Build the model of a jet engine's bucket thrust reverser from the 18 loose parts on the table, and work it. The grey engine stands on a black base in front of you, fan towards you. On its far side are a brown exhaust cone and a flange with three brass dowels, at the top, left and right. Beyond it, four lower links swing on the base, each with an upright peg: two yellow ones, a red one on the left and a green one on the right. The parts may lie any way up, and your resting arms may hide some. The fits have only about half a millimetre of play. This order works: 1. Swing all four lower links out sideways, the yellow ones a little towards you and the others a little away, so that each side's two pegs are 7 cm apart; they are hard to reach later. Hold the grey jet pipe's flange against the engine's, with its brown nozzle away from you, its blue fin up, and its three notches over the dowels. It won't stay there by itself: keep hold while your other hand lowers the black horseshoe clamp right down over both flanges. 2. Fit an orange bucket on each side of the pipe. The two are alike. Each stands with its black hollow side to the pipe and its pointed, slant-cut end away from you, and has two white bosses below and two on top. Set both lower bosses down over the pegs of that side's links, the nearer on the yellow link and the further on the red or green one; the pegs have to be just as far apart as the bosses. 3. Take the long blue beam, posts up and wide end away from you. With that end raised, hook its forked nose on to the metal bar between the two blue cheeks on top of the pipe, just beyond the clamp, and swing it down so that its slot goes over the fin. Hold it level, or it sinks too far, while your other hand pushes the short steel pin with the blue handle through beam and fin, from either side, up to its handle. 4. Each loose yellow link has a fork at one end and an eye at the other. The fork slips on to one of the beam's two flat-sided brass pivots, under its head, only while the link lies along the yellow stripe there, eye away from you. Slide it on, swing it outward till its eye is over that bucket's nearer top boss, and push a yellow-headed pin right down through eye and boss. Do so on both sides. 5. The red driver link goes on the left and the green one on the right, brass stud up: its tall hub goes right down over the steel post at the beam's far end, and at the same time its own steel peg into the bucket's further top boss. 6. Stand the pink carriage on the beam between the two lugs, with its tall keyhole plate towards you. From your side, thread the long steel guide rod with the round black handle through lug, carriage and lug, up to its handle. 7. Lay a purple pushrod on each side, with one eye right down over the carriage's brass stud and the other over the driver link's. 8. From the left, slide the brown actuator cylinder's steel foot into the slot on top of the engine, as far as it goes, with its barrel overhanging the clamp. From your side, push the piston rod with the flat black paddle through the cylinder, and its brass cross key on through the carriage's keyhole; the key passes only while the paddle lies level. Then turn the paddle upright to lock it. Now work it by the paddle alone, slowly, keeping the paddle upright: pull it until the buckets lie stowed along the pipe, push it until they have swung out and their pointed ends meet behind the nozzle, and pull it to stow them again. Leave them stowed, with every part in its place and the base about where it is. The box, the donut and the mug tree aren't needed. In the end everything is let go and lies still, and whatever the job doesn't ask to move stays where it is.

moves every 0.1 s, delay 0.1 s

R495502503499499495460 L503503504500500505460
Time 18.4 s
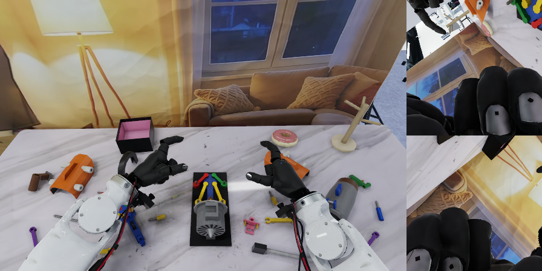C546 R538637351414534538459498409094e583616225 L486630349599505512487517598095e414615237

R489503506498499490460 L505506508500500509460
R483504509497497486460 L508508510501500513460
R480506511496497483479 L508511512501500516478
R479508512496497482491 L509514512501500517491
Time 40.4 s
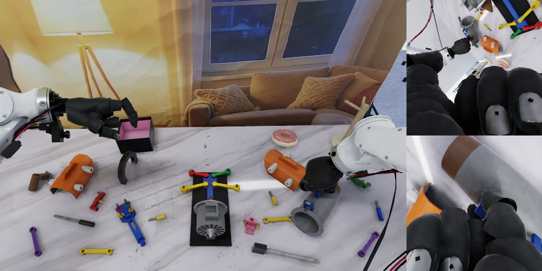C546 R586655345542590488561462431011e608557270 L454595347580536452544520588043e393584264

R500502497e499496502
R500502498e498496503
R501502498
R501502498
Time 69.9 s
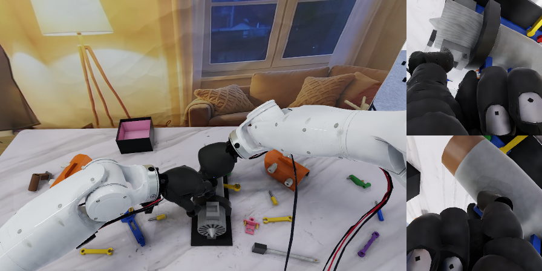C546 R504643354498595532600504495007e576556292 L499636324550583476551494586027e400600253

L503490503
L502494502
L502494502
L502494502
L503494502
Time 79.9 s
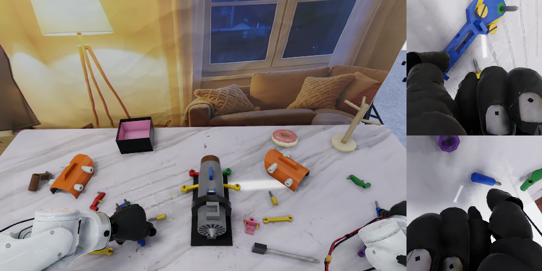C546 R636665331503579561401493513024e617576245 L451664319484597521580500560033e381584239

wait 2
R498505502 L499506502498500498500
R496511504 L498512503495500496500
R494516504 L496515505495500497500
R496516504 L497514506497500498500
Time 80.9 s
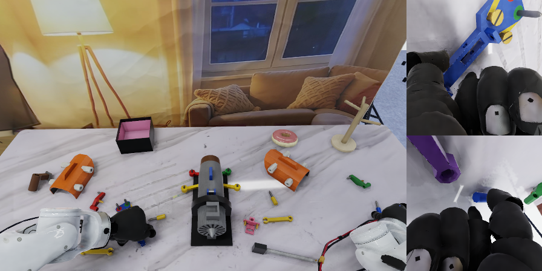C546 R635673333503579561401494513024e613581248 L450672321489598514581500559033e383588241

R498505501 L500504502
R499503502499499500491 L502503500500500499490
R500502504500499500491 L503503498500500499490
R499503505500500500495 L503504497
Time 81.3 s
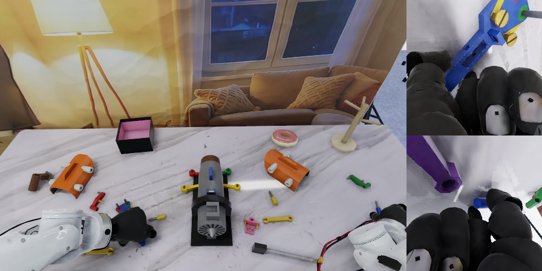C546 R635674333503579561401494513017e612583249 L450674321490598515581500559026e384588241

R497503504500500501484 L502503497500500500476
R496503503499500501485 L501502498500500500476
R496503501499500501494 L501501499500500500485
R496503501500500502494 L501501499500500500485
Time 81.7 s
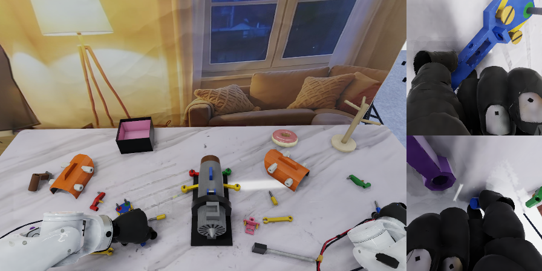C546 R636674334504579561401495513009e612583250 L451675320490598515581499559019e384589241

R496503500500500502494 L501501499499500500485
R496503500
R496503500
R496503500
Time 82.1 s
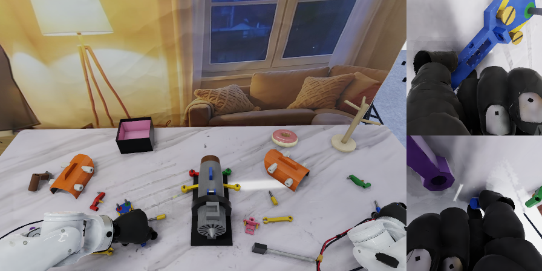C546 R636674334504579562401495513009e612583250 L451675320490598514581500559019e384589241

R496503500
R496503500
R496503500
R496503500
R496503500
R496503500
R496503500
R496503500
R496503500
R496492500 L499487500
R496481500 L499474500
R493467508503496506494 L506459508505505501490
R489458515507492510494 L515452513508510502490
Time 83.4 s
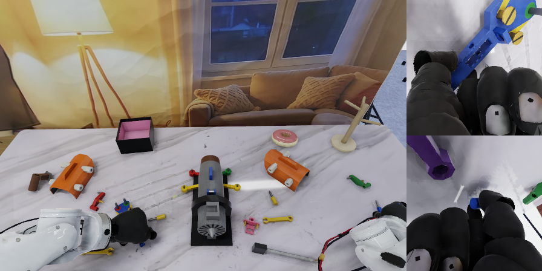C546 R634668334499579561401491511009e615578247 L452667319490598514582501557019e383586241

R484456518509490513494 L524451518509512502490
R481459517510490514494 L528452521509513502490
R483468514507489511494 L529460521508512501490
R487476510504489508494 L528467520508510501490
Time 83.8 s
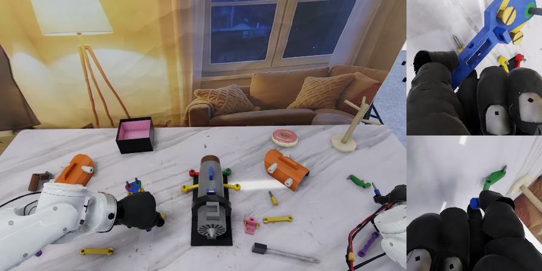C546 R628655340479571568403475496009e620569241 L461653324490597524590499543019e383585245

R489481508503489507494 L526473518507508501490
R489481507503489507494 L528475517506509501490
R489481507503489507494 L529476518506509501490
R488481507504489507494 L529477519506509500490
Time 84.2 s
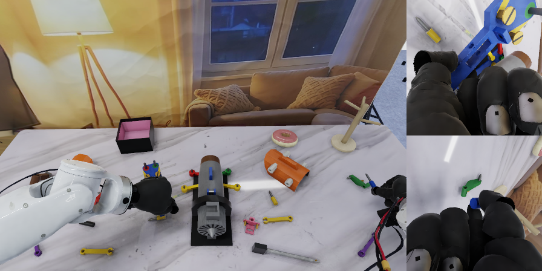C546 R623648342461565565409465480009e623563237 L471643330491594532595498531019e387587252

R488482507503489506494 L530479519507509500490
R487483506502489505494 L530481519507509501490e515495528
R487482507503489505495 L531483518506509501490e515491529
R487482507503488504495 L531484520506509501490
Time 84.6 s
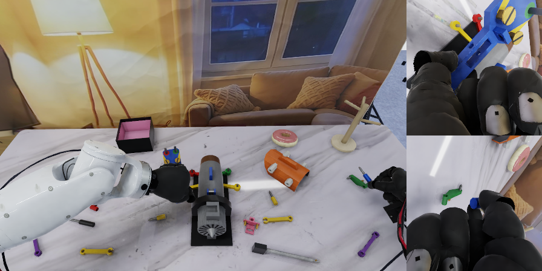C546 R617642344443558558418457462009e624560234 L485636337495591541599498516019e395587263

R488483506503488503495 L532485520506509501490
R488483506502488503495 L531487518506508501490
R487484506502487503495 L532491518505507501490
R486483507503487504495 L533496518504506501490e524489526
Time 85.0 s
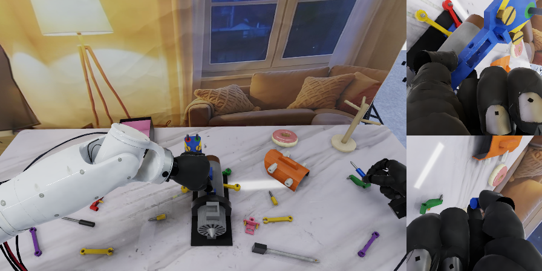C546 R612637345432554549427455448009e624558233 L496633343498588547600499506019e402586272

R488485506502489503495 L529497515503504500490e521488523
R483483506504487504495 L516505509
R477480506506483506495 L507514502
R476481505506482506495 L502516498
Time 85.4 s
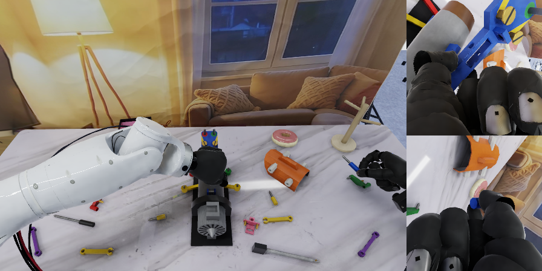C546 R605631347420548536442453433009e624558233 L505634347500587550600499501019e409584279

R477481505505483505495 L501513497
R475482505506483506495 L501505499
R474481505508483506495
R473483503509484507495 L501498501e499494503
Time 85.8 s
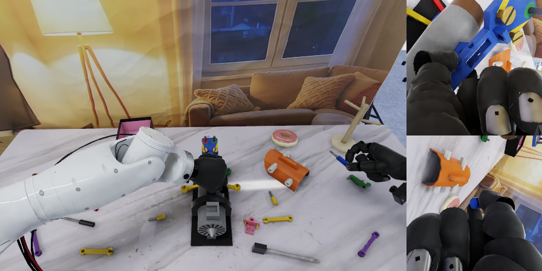C546 R594625347409539516466455417009e623561237 L505639346500587549600500501019e409585278

R473484502510484507495 L501497501e498494503
R472486501510484505495 L499497503
R472486500510485504495e492518513 L499498502
R472486499511484503495e492518512
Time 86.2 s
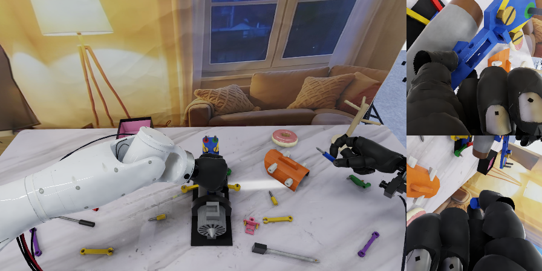C546 R582619347405530498491466407009e620566243 L506639346500587550600499501019e409584279

R472488497511484503495
R471490495511485500495
R469488493512485498495
R480490497507491499495
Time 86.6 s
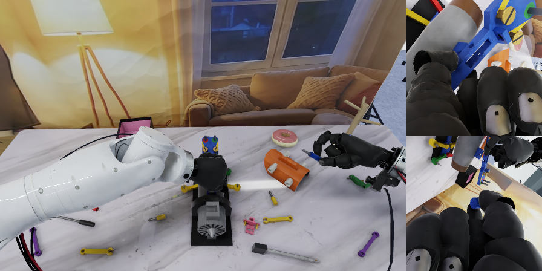C546 R571615344407531481513480403009e618571248 L505639346500587550600499501019e409584279

R482491496505493499495
R481492492506492498495
R480491492507492498495e498506500
R486493496505495499495e498508499
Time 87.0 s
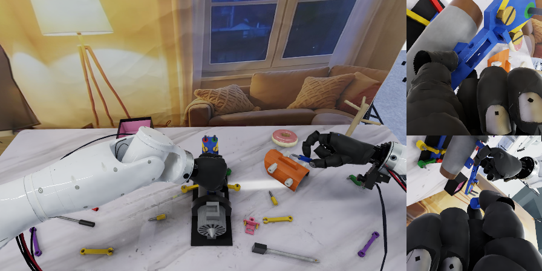C546 R564613341411536473525488404009e617571249 L505639346500587550600499501019e409583279

R489495495502496500495
R491497493501497499495 Le499495503
R491497494501497499495 Le499495503
R493497495501498499495
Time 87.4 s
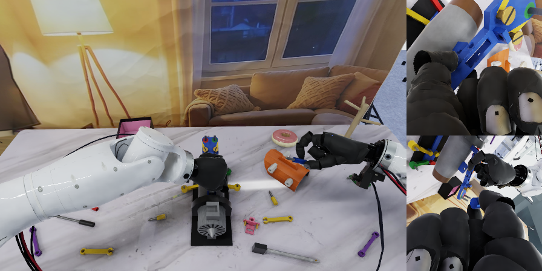C546 R560612338413539469530490405009e617573249 L505639346501587549600499501019e409583279

R494498495501498499495
R494497495501498500495
R494497495501498500495e499505496
R495497497501498499495e499506496
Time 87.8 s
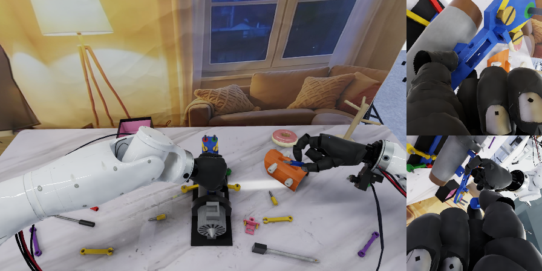C546 R557612336415541466533491406009e617572248 L505639346500587550600499501019e409582279

R496498499
R497498500
R498498500
R499498501
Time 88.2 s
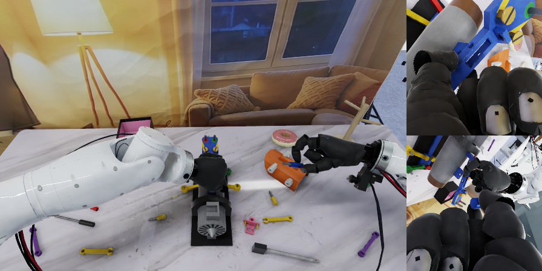C546 R557612336416542466533491406009e617574247 L505639346500587550600499501019e409582279

R499498501
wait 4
L501500500499501499490
L501501501498501499490
L501501499
L502501496
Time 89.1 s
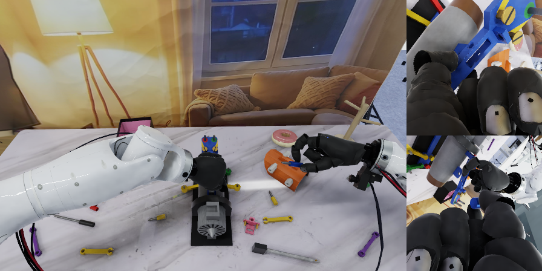C546 R556611336416541466533491406009e617574247 L505639346501587549600498501019e409582279

L503501493
L501503492
L500503492
L501503493
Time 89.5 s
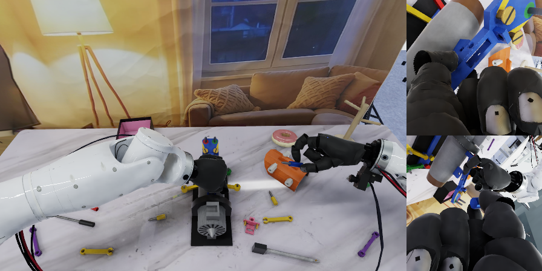C546 R556611336416541466533491406009e617574247 L505639344501587549600498500019e408582279

L501502495
L501501497
hold
hold
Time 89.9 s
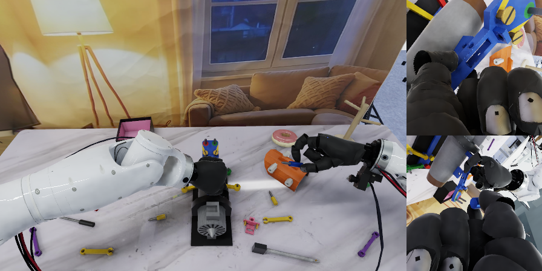C546 R556611336416541466533491406009e617574247 L505639343501587548600499500019e408583279

hold
L501503500494500499490
L501505501488500499490
L501504501489500500490
L501503501491501500490
L501503500491501500490
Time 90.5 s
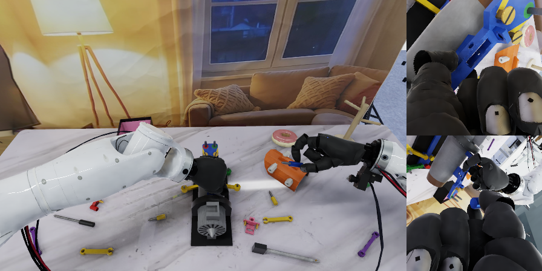C546 R556611336416541466533491406009e617574247 L505641343502593537600497500019e410582281

L501504501490500500490
L501503500490500500490e509488511
L501503500491500500490e509486511
L500502500496501501490
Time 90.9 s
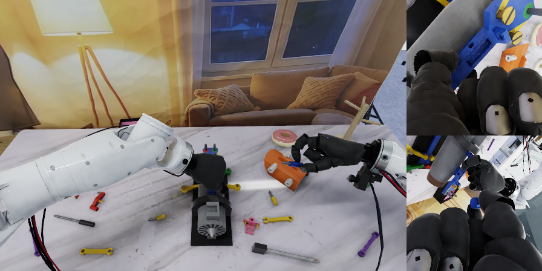C546 R556611336416541466533491406009e617574247 L506642344503597523600497501019e414580283

hold
hold
hold
R511501504502502497495
R523503509504505494495
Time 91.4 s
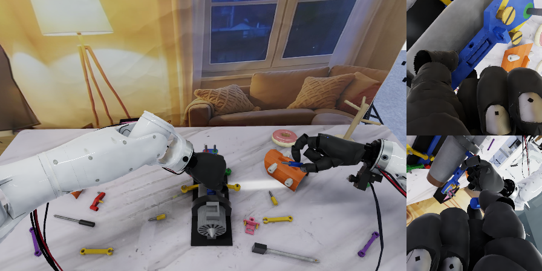C546 R557611336416542466533491406009e617574247 L505642344503598521600497501019e415578285

R509508517506507492495
R488514521506507491495
R478513515504505494495
R475513510504505494495
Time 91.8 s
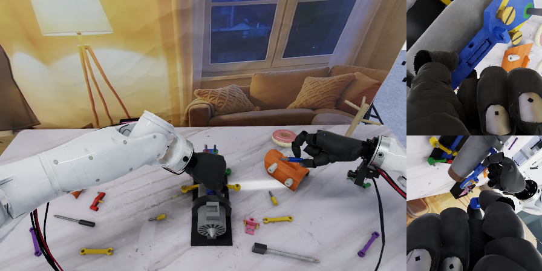C546 R558615343419554477524495403009e617574247 L506642344503598521600497501019e415578285

R472515509505505492495
R468514507505504493495
R468514506505505493495e494514500
R467516505504506492495e493515501
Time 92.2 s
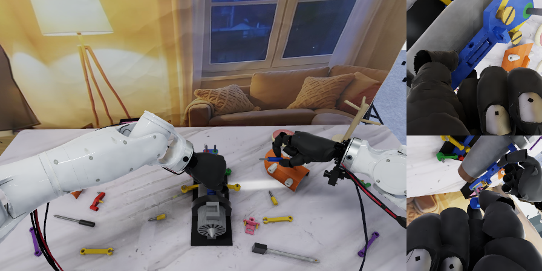C546 R546622348426566490514500401009e615578248 L506642344503598521600497501019e415578285

R466516503504505493495
R467516503505505493495
R467519502505505492495
R473515499503503494495
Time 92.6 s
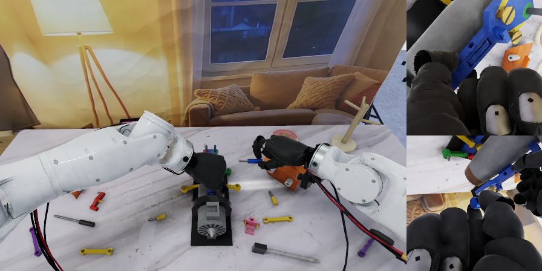C546 R535627351433574501506506400009e612583250 L506642344502598521600497501019e415578285

R475514498502502496495
R479515500502503496495
R478515498502502497495
R487509498
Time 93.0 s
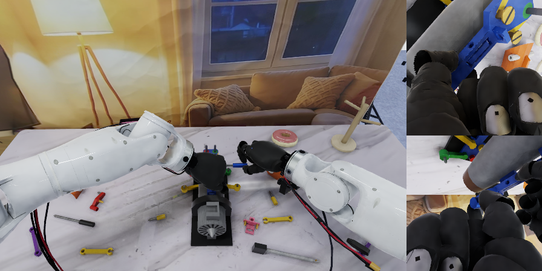C546 R525633352439579507501510401009e608587252 L506642344502598521600497501019e415578285

R491510498
R494512499
R495514498
R497512499
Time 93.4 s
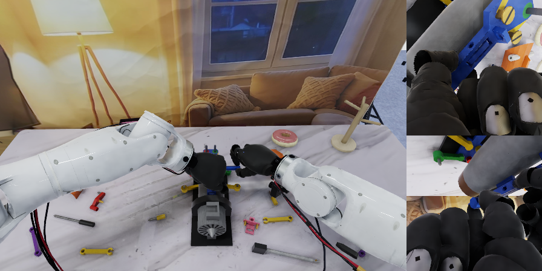C546 R522636352439579508502511401009e606590253 L506642344502598521600497501019e415578285

R498509499
R498509499
R499510499
R500511498
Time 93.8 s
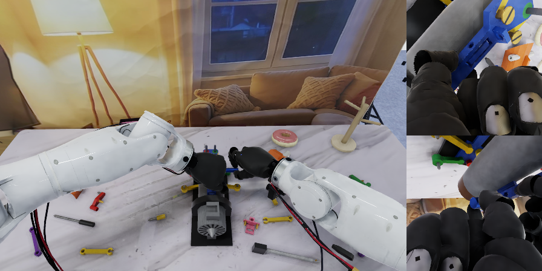C546 R521639352439579508501511401009e604591254 L506642344502598521600497501019e415578285

R500510498
R500507498
R500504498
R501503499
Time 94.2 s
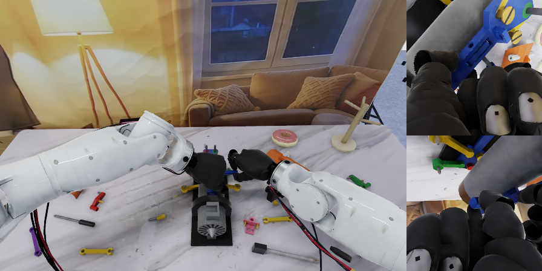C546 R521640352439579508501511401009e604592254 L506642344502598521600497501019e415578285

R501503499
R501503499
R500503498
R500502498
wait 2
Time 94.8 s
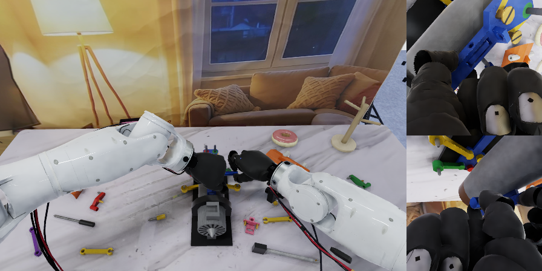C546 R521641352439579507502510401009e604592253 L506642344502598521600497501019e415578285

hold
R502498500502499500495 L500500500501500500490
R503495499504498501495 L500499500503500500490
R503496499503499502495
R502499500
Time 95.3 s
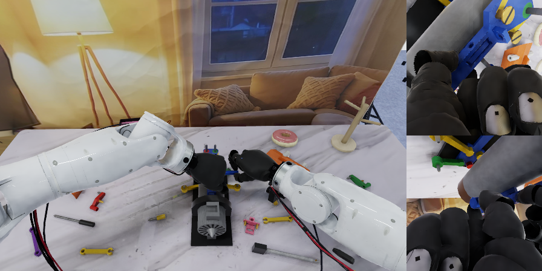C546 R522640351438578509503514401009e604591253 L506642344502597523600498500019e414577285

Le499492503
Le499492503
hold
hold
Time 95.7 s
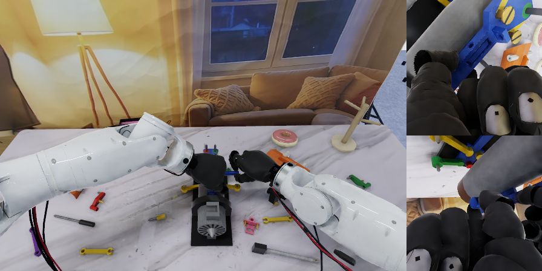C546 R522640351438578509503514401009e605591253 L506642344502597524600498500019e414576285

hold
hold
hold
hold
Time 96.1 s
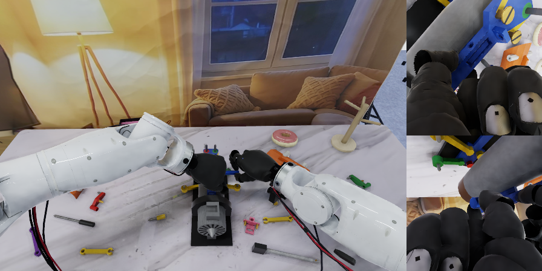C546 R522640351438578509503514401009e605591253 L506642344502597524600497500019e414576285

hold
hold
R500501500502500503495
R500502501503500507495
R499505500501500504495
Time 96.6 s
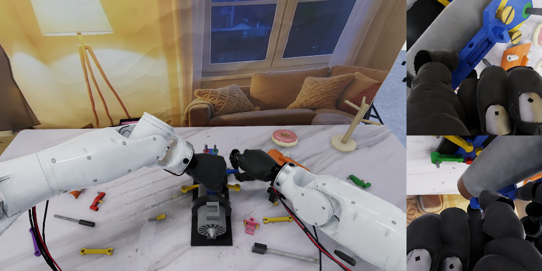C546 R522639352434574511502517402009e604592252 L506642344502597524600497500019e414576285

R497504500
R494500500
R493500499
R495500499
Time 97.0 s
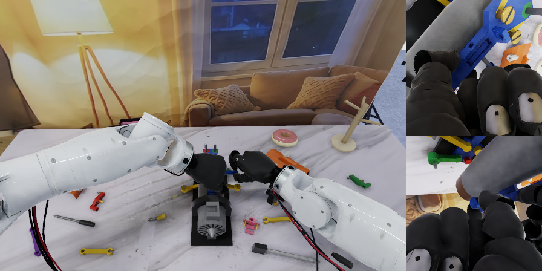C546 R521640352433574512502517401009e603593252 L506642344502597524600497500019e414576285

R497500499
R497500499
R498500499
R498500499
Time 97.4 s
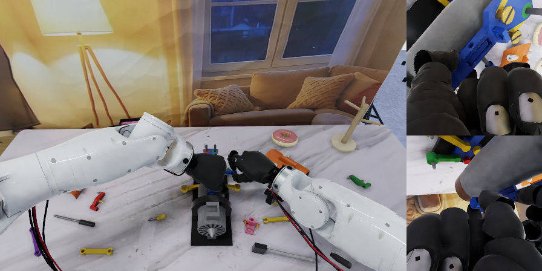C546 R520640352433574512502517401009e603593253 L506642344502597524600497500019e414576285

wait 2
R500499500
R500499500501500501495
R498499500
R495500500
R493500500
